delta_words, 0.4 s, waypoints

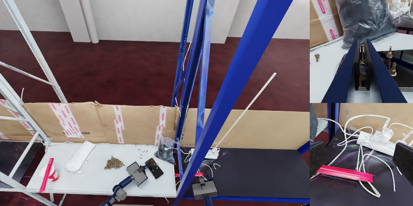R 349 1154 428, 2 37 93, 96 -27 9, 86. L -10 1223 521, 72 22 66, 65 13 -75, 4. Camera 1281, 2 71 70, 100 -2 0

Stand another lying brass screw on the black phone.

R right 0 tipaway 0 L right 2 down 13 near 4 tipnear 1 ccw 2 tipright 10 close 4
